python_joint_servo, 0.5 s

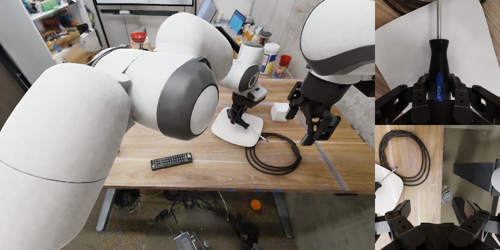R joints 0 -40 0 -154 0 113 44, 326 -249 289, -3 0 -100, -100 -1 3, 85. L joints -32 53 -6 -72 3 123 59, 603 -190 54, -4 -2 -100, -63 77 1, 34. Camera 22 22 621, 69 1 -72, 1 -100 -1
right.servo_j([-0.006, -0.690, 0.000, -2.689, 0.005, 1.969, 0.772])
right.gripper.move(0.085)
left.servo_j([-0.556, 0.918, -0.096, -1.257, 0.047, 2.155, 1.030])
left.gripper.move(0.034)

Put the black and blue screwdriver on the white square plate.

left.servo_j([-0.558, 0.952, -0.095, -1.261, 0.050, 2.198, 1.028])
left.gripper.move(0.000)
